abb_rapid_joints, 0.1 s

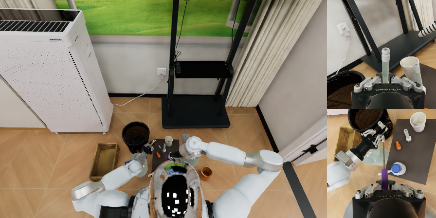R joints 11 41 -63 120 150 -26 52, 357 -6 444, 7 44 -89, 22 -88 -42, 16. L joints 46 -49 33 -85 -29 -3 -21, 568 113 285, 87 -36 -34, -47 -82 -32, 15. Camera -104 36 1549, 63 0 -78, 4 -100 2
T_ROB_R: MoveAbsJ [10.9,41.2,-63.4,119.8,150.1,-26.3,52.4], vmax, fine, tool0;
T_ROB_R: g_MoveTo 15.8;
T_ROB_L: MoveAbsJ [45.9,-48.5,32.6,-85.5,-28.7,-2.8,-20.7], vmax, fine, tool0;
T_ROB_L: g_MoveTo 14.7;

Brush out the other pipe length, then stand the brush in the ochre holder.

T_ROB_R: MoveAbsJ [12.6,41.3,-65.2,119.7,150.3,-25.9,51.3], vmax, fine, tool0;
T_ROB_R: g_MoveTo 0.0;
T_ROB_L: MoveAbsJ [44.3,-39.2,35.8,-91.1,-17.0,-4.4,-19.1], vmax, fine, tool0;
T_ROB_L: g_MoveTo 0.0;
